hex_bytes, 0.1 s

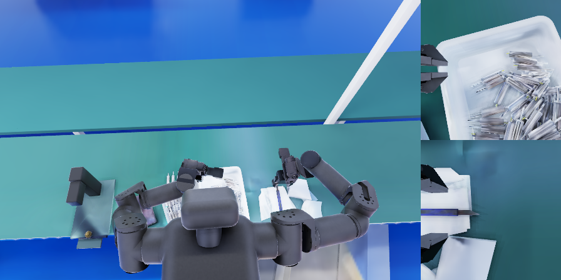R 340 1196 462, -1 100 0, 100 1 4, 58. L -72 1178 497, 8 98 17, -18 18 -97, 9. Camera 1290, -2 85 52, 100 2 0

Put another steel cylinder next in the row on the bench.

80080080080080080073C8338538C17C47B8662EA8
